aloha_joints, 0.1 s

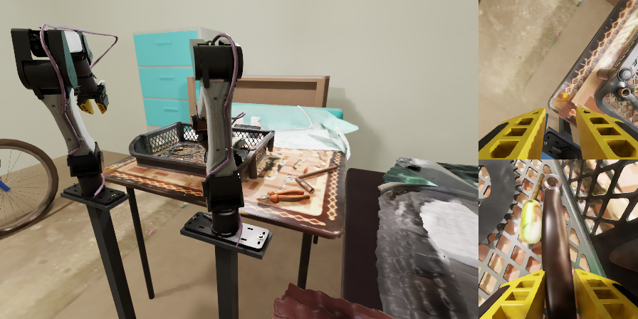R joints 38 93 41 -20 35 47, 295 -121 24, 56 -29 -78, -31 -94 13, 27. L joints 42 67 73 -75 3 7, 182 385 220, 30 20 -93, 57 -82 1, 31. Camera -414 -449 373, 85 37 -37, 40 -92 -1
[0.734, 1.166, 1.282, -1.316, 0.054, 0.116, 0.33, 0.660, 1.619, 0.723, -0.346, 0.605, 0.826, 0.29]

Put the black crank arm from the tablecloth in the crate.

[0.734, 1.166, 1.282, -1.316, 0.054, 0.116, 0.34, 0.649, 1.601, 0.708, -0.346, 0.617, 0.818, 0.00]
